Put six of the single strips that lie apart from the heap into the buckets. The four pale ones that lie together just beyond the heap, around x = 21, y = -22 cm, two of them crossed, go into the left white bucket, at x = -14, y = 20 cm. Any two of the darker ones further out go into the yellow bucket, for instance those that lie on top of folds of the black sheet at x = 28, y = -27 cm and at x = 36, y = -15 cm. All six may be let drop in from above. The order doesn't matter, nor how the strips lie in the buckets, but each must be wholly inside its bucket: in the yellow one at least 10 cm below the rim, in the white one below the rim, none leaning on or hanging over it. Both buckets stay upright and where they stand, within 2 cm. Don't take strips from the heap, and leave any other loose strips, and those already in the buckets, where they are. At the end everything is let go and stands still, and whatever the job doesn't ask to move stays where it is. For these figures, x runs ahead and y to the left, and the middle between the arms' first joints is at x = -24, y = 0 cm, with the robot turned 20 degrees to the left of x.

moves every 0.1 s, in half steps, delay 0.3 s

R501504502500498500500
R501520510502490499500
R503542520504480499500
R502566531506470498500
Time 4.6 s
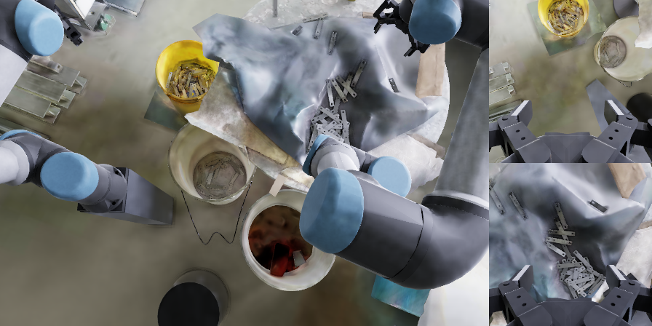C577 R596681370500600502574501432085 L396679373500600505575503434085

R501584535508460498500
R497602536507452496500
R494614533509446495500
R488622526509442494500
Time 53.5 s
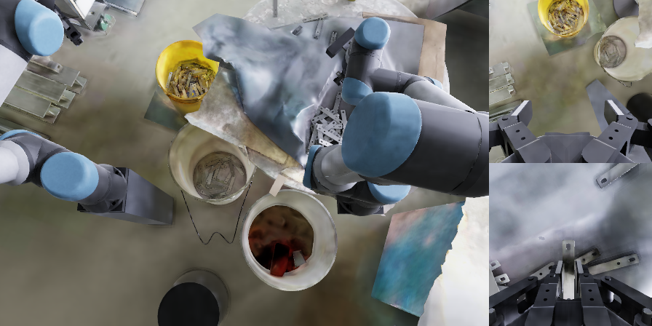C577 R586742378510599512573484567013 L396679373500600505575503434085

R342488497495472505490
R321488482495470503490
R308488463493468504490
R298488441493466504490
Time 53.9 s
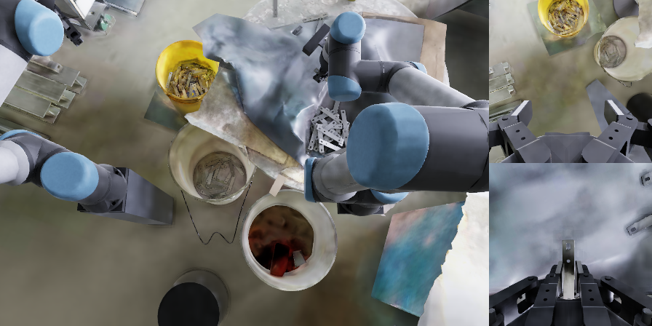C577 R566740380506599512564487576013 L396679373500600505575503434085

R296486419493466504490
R298488395492466502490
R307488376492466502490
R321490358492466500490
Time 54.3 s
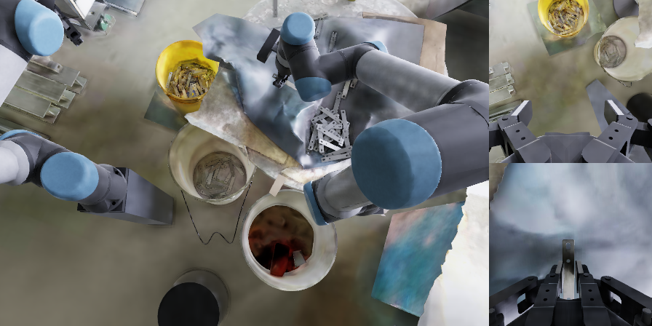C577 R531738373501600509547491588013 L396679373500600505575503434085

R338490347492468500490
R360492341493470498490
R383494345494474500490
R408496357496478499490
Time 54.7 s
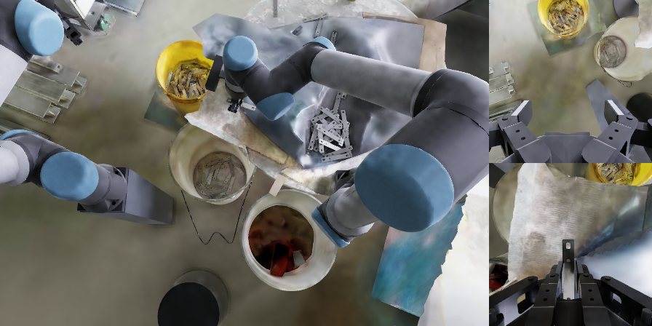C577 R497735350499600505528496596013 L396679373500600505575503434085

R432498378496482499490
R452498405497486497490
R471500439498492499490
R486500473
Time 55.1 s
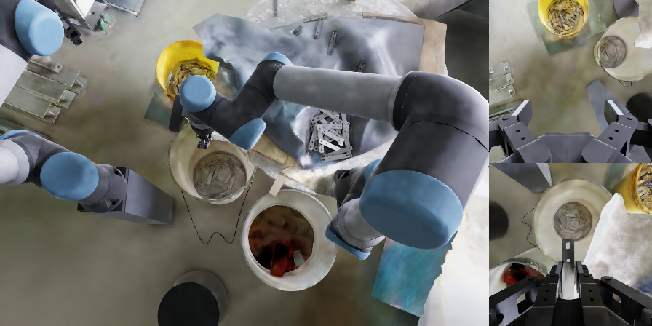C577 R477734323499600501512499599013 L396679373500600505575503434085

R496502493
hold
hold
hold
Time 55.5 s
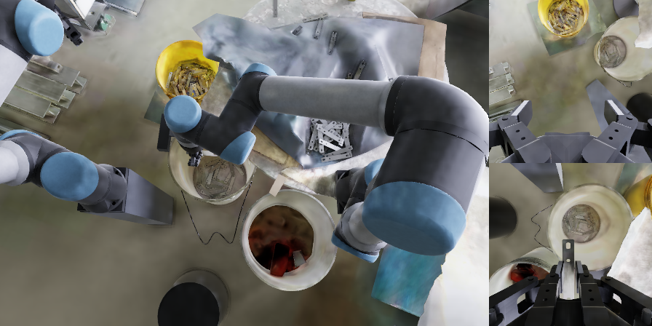C577 R472733313500600500507500600013 L396679373500600505575503434085

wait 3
R499500498500500500514
R499498498500500500506
R500498500500500500506
hold
hold
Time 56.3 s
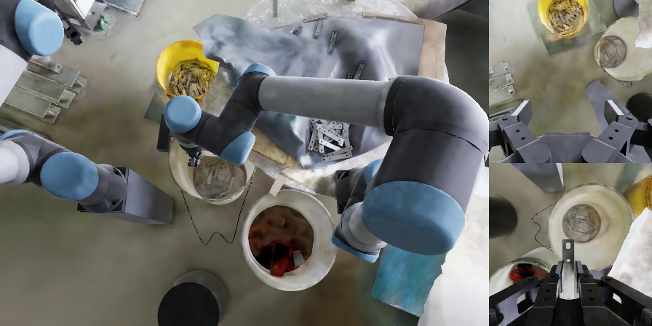C577 R471733313500600500507500600017 L396679373500600505575503434085

hold
hold
hold
hold
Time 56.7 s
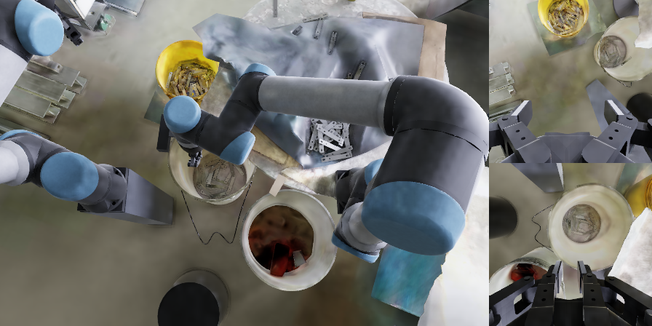C577 R471733313500600500507500600019 L396679373500600505575503434085

hold
hold
hold
R504500507
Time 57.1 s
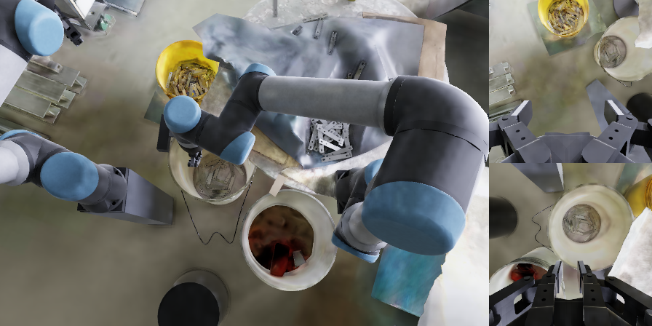C577 R471733313500600500507500600019 L396679373500600505575503434085

R515502531502510499500
R532506566502522501500
R554510601503536503500
R580514628503544505500
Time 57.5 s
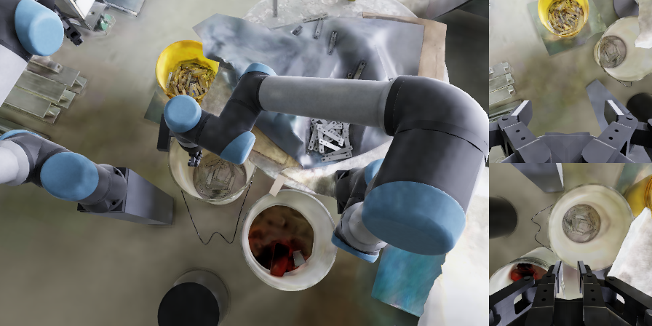C577 R472733314500600500508500600019 L396679373500600505575503434085

R604516646505554505500
R629518654507562504500
R649520654507570504500
R672522646507574504500
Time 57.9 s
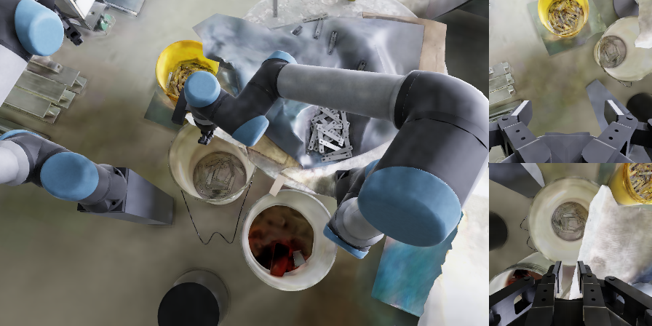C577 R482735333498600502529499596019 L396679373500600505575503434085

R689522631509578504500
R702522611509580504500
R708522589511580503500
R708522564511578503500
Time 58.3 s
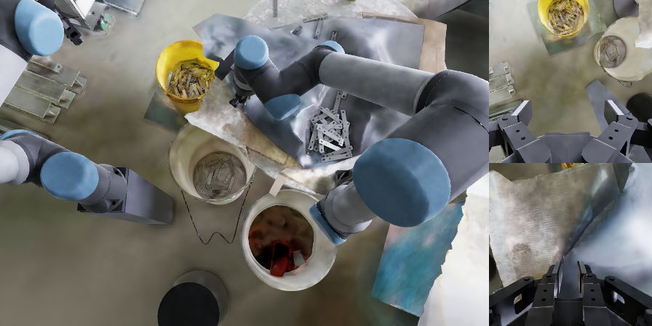C577 R510738360497600508567496574019 L396679373500600505575503434085

R701520539511576501500
R689520517509574502500
R672518501508568500500
R650518488508562500500
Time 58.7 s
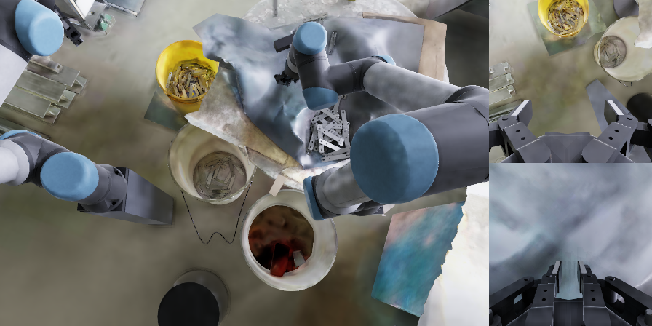C577 R547742376501599515594494532019 L396679373500600505575503434085

R625514481506552498500
R600512477506544500500
R571510481504532499500
R544508486504520499500
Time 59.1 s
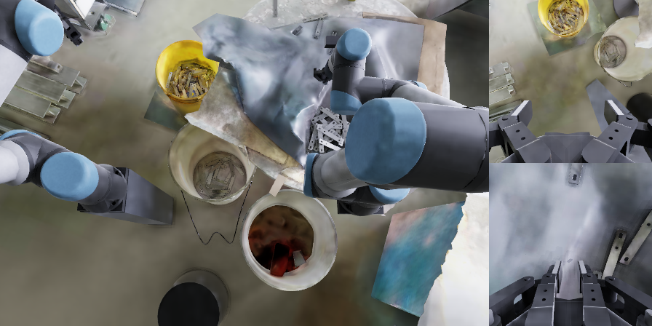C577 R578745376508598519599494491019 L396679373500600505575503434085

R519504493500508500500
R505502497
hold
hold
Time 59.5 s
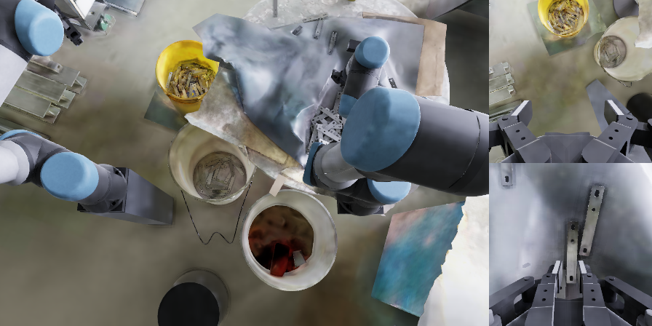C577 R590746374512597519596494472019 L396679373500600505575503434085

hold
R500506500
R501510502496502501500
R502514501495502503500
R502512501495502503500
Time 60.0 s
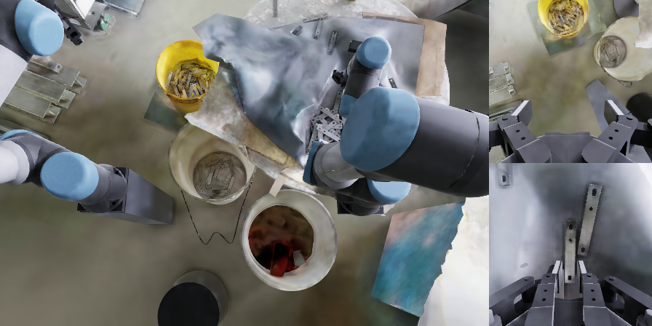C577 R590746374511597519596495472019 L396679373500600505575503434085

R502512501497502503500
R501510502
R501510502497502503500
R501508502
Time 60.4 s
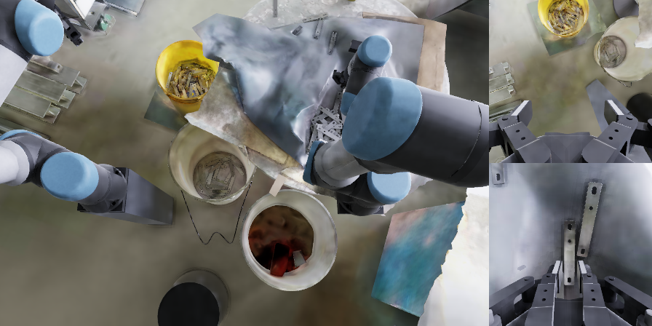C577 R591748374510598517596495471019 L396679373500600505575503434085

R501508502497502503500
R501506502
R501506502
R501506502
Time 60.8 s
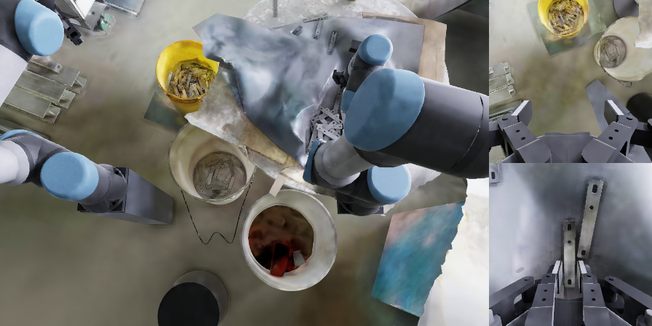C577 R591750374509598515595496470019 L396679373500600505575503434085

R501506502
R500506500
R500506500
R500506500
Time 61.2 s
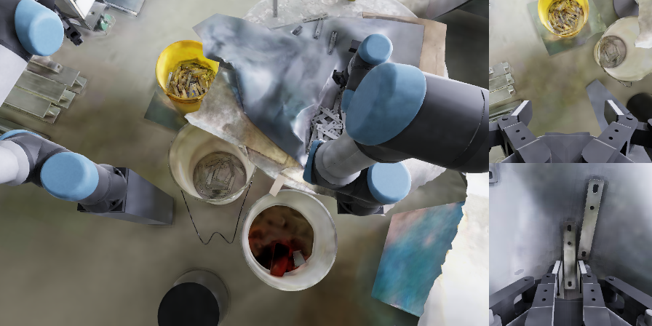C577 R591751375508599514595496470019 L396679373500600505575503434085

R500508500
R500508500
R500508500
R500506500
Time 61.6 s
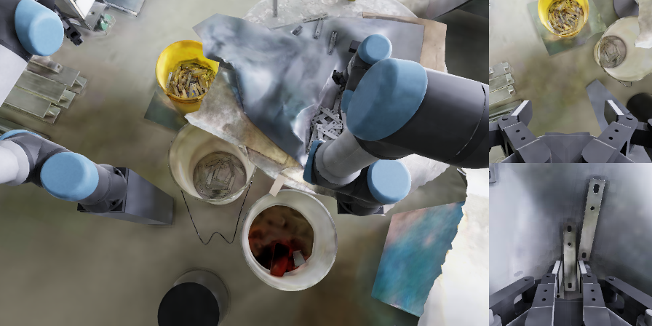C577 R591752375508599514595496470019 L396679373500600505575503434085

R499506498
R499504498
hold
hold
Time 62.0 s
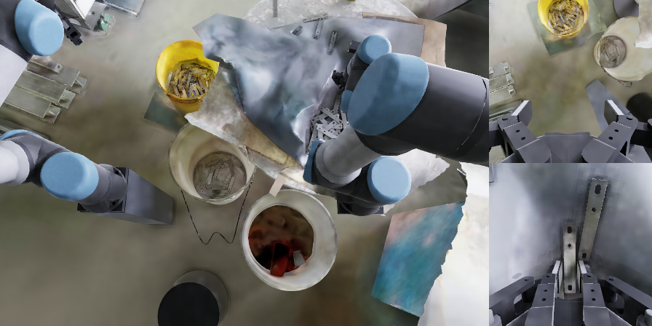C577 R591753375508599514595496470019 L396679373500600505575503434085

hold
R499500498498500501481
R500500500500500500481
R500500500500500500481
R500500500500500500487
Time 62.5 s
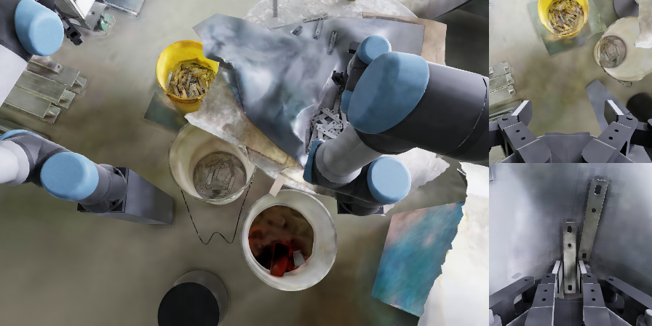C577 R591753375508599514595496470019 L396679373500600505575503434085

R503494497500500500487
R506490498500500500487
R506480498
R504474499
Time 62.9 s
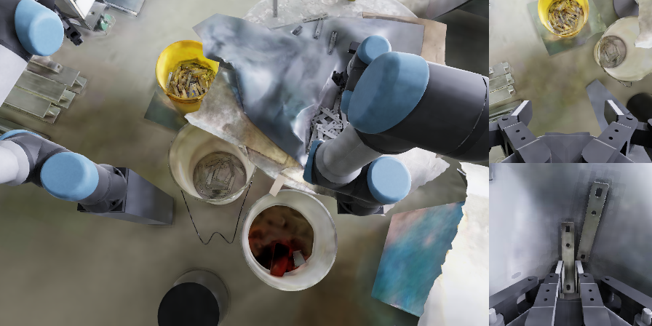C577 R591753375508599514595496470013 L396679373500600505575503434085

R502466499
R501466502
R501464502
R501466502
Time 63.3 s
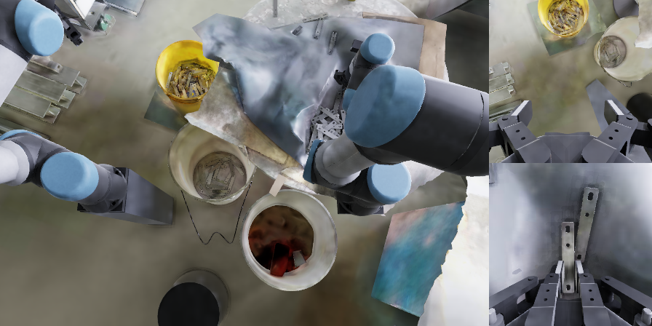C577 R592749374508599514595496470013 L396679373500600505575503434085

R501476502
R499490502
hold
hold
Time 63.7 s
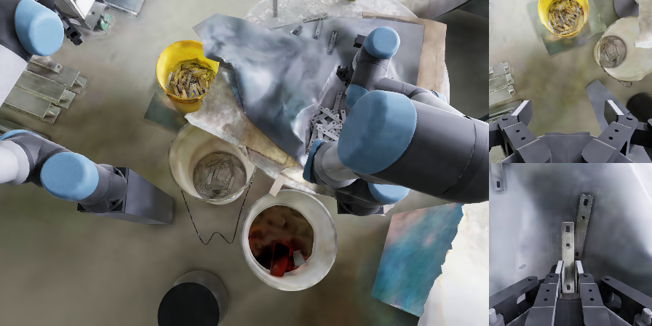C577 R592744374508599514595496470013 L396679373500600505575503434085

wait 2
R495498503500496500490
R479496508500490500490
R456494512498478501490
R427492514496468501490
R402490514496458499490
R378490510496450499490
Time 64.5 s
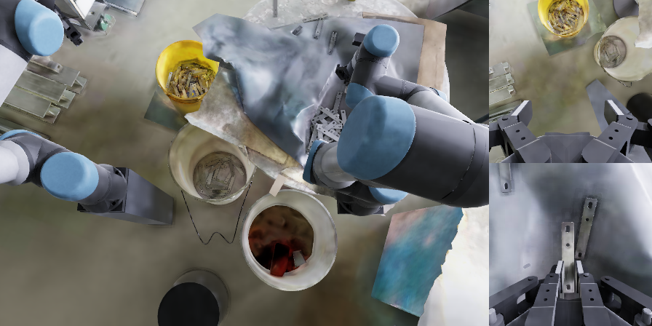C577 R590743375508599514596496473013 L396679373500600505575503434085

R358488503494440500490
R340488491492434500490
R323486475492430500490
R314488455493426498490
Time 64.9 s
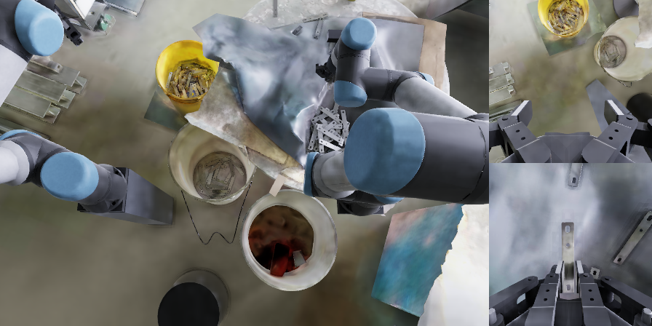C577 R572741377504599513600496500013 L396679373500600505575503434085

R309486436493424498490
R309488415493422498490
R312488395493424498490
R322490378493424496490
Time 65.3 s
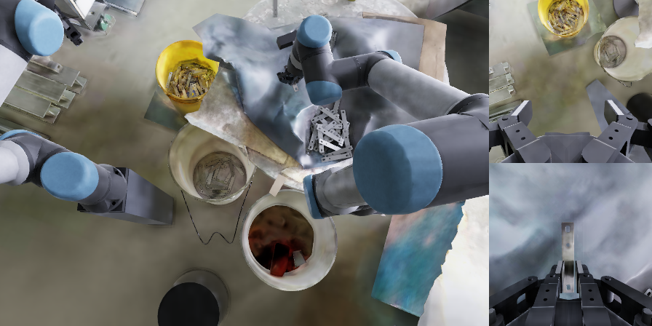C577 R540738372499600510590496543013 L396679373500600505575503434085

R337490364495426495490
R355490355495430495490
R377492353495436497490
R397492358495444497490
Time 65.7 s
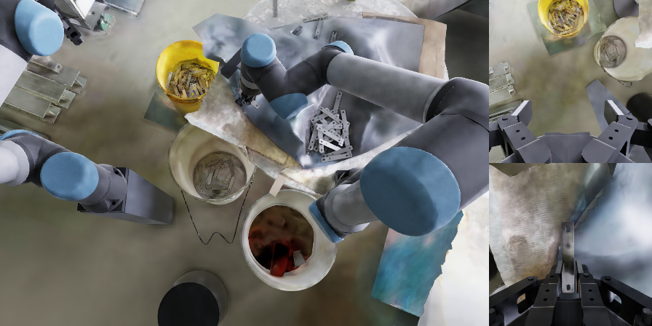C577 R506736353498600505560497580013 L396679373500600505575503434085

R419496369495450497490
R439496388497460497490
R458498414497470497490
R475498447499482498490
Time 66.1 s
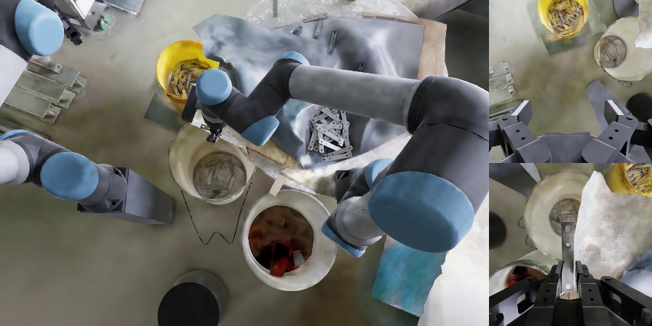C577 R484734327498600501525499597013 L396679373500600505575503434085

R489502476499492498490
R498502494
hold
hold
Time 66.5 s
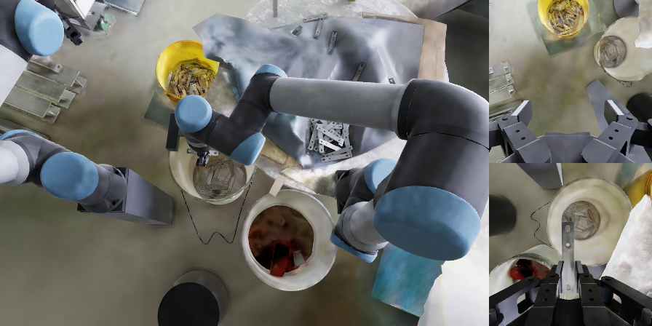C577 R477733313500600500508500600013 L396679373500600505575503434085

hold
R500500500500498500514
R500498500500498500506
R500498500500500500506
hold
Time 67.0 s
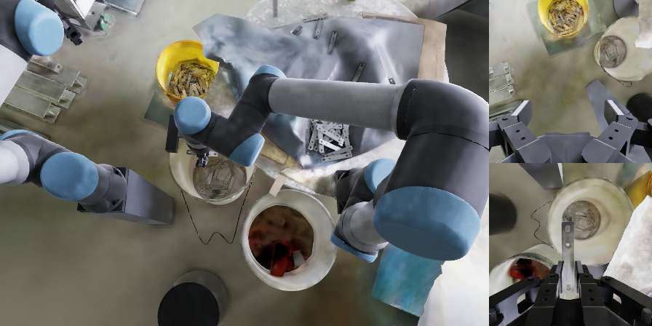C577 R477733313500600500507500600013 L396679373500600505575503434085

hold
hold
hold
hold
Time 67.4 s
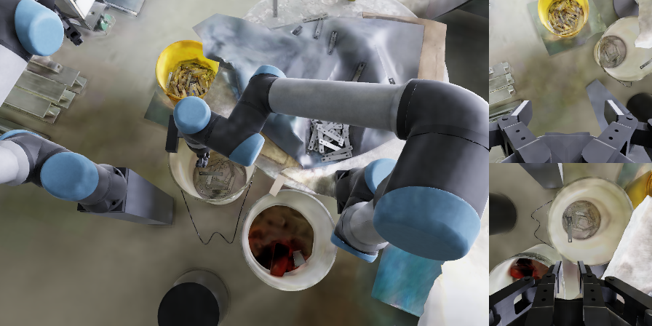C577 R477733313500600500507500600019 L396679373500600505575503434085

hold
hold
hold
hold
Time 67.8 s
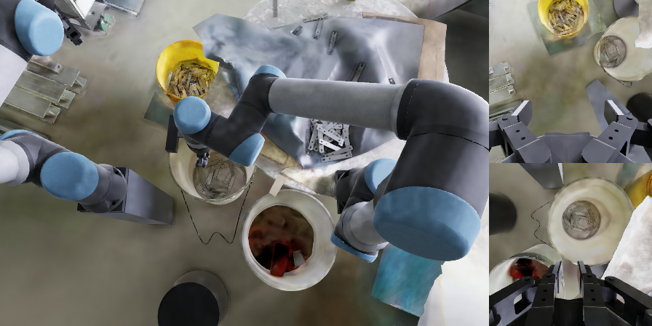C577 R477733313500600500507500600019 L396679373500600505575503434085

R501502510500504500500
R507504540500514500500
R519506584500528500500
R535508629502544499500
R556510667502558499500
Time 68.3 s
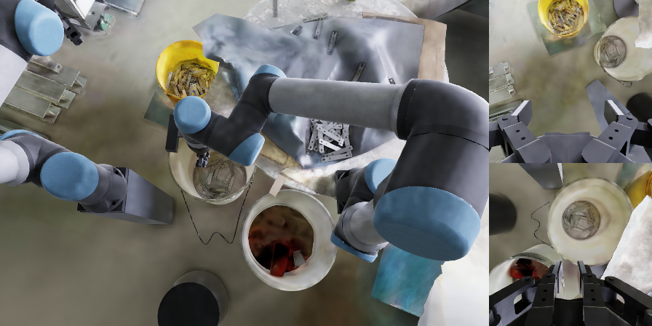C577 R477733314500600500508500600019 L396679373500600505575503434085

R579514694501572498500
R607516711501580498500
R636518718501586498500
R666518714501590498500
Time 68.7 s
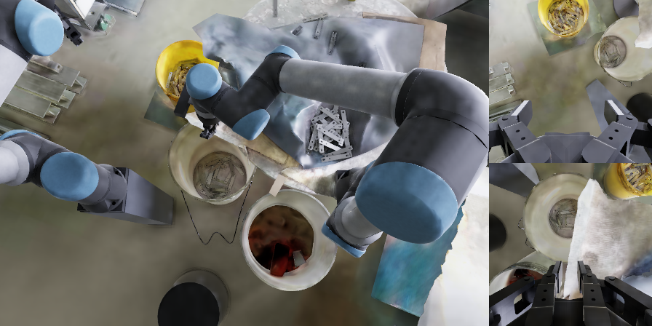C577 R484734337500600501536499593019 L396679373500600505575503434085

R691518701501592498500
R711518681501592498500
R720518656501588498500
R721518629501584498500
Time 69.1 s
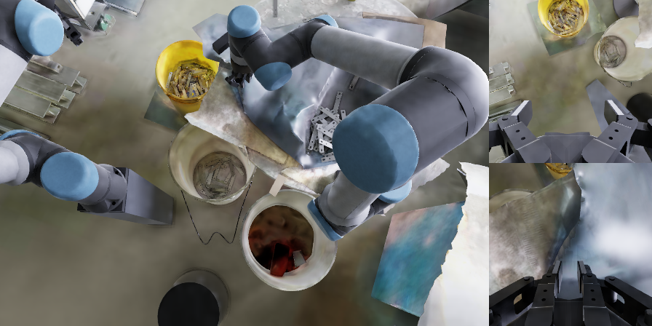C577 R509737376502600501579498561019 L396679373500600505575503434085

R713518600501578498500
R695516571501568498500
R666514548499556498500
R626510530500542500500
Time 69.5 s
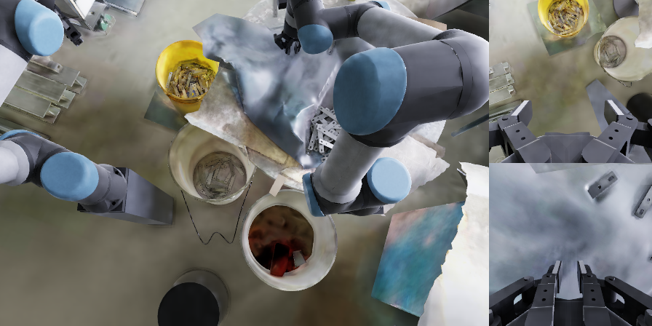C577 R549740403504600500599496511019 L396679373500600505575503434085

R579508516500526500500
R535506507500512500500
R508506500
R502504499
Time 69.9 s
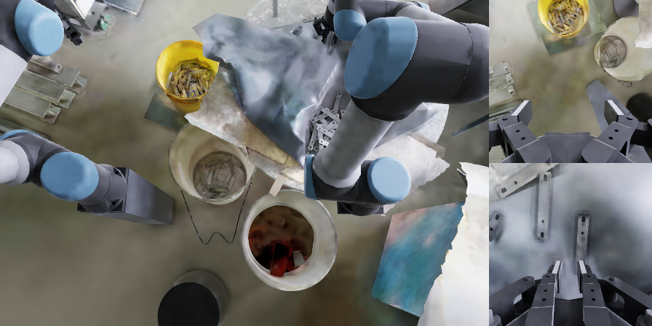C577 R577741412505600499597495478019 L396679373500600505575503434085

R501504498
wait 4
R502506499
R502510499
R500514500
R500514500499500498500
R500512500
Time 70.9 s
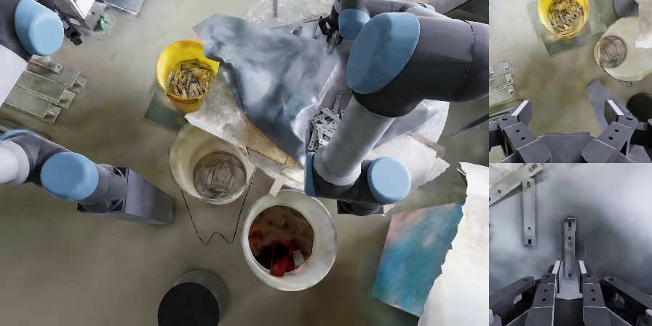C577 R580742413505600499597495475019 L396679373500600505575503434085

R500510500
R498510499
R498510499
R498508499499498498500
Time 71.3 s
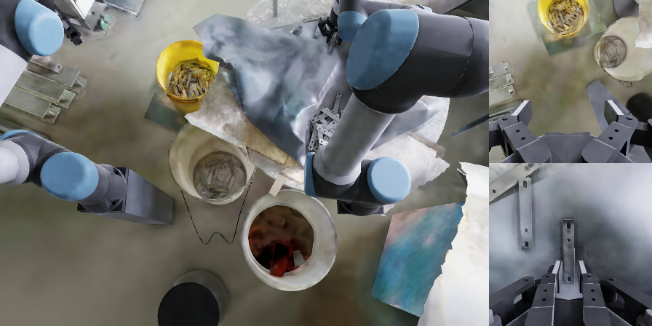C577 R580744413506600499596494474019 L396679373500600505575503434085

R498504499
R498504499
R498504501
R498506501
